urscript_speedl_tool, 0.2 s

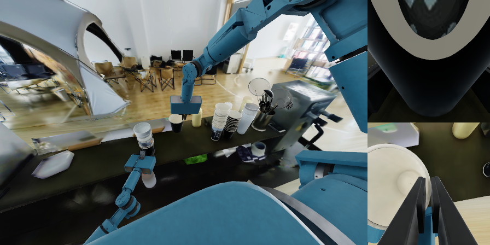R 4 410 532, -6 94 35, 100 4 7, 5. L -220 621 469, 11 17 98, 99 0 -11, 67. Base. Head -23 40. Camera 645, 0 64 77, 100 -1 0

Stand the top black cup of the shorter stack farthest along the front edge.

speedl(in_tool([-0.042, 0.186, 0.142, -0.28, 0.04, 0.74]), a=5) # right
rq_move(242) # right
speedl(in_tool([0.000, 0.000, 0.000, 0.00, 0.00, 0.00]), a=5) # left
rq_move(29) # left
set_base([0.000, 0.000, 0.00])
set_head([0.00, 0.00])
